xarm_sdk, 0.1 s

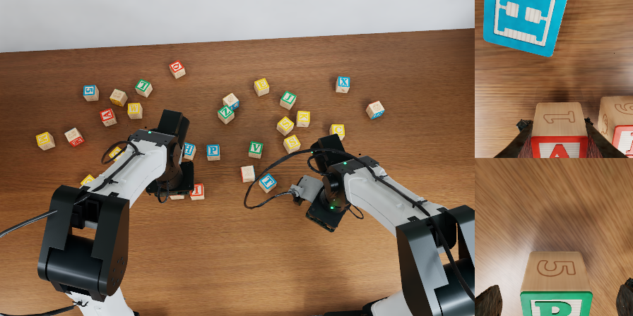R 251 -184 30, 1 1 -100, 82 -58 0, 62. L 319 156 32, -1 0 -100, 1 -100 0, 30. Camera 36 15 924, 37 -1 -93, -5 -100 -1
right.set_servo_cartesian([251.1, -184.2, 29.9, 179.9, -0.5, 54.8])
right.set_gripper_position(519)
left.set_servo_cartesian([319.3, 156.2, 31.5, 179.8, 0.5, 0.7])
left.set_gripper_position(250)

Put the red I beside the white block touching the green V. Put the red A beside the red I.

right.set_servo_cartesian([248.8, -184.7, 23.7, 180.5, 0.3, 54.5])
right.set_gripper_position(525)
left.set_servo_cartesian([319.3, 155.1, 26.4, 180.0, 0.7, 0.5])
left.set_gripper_position(162)
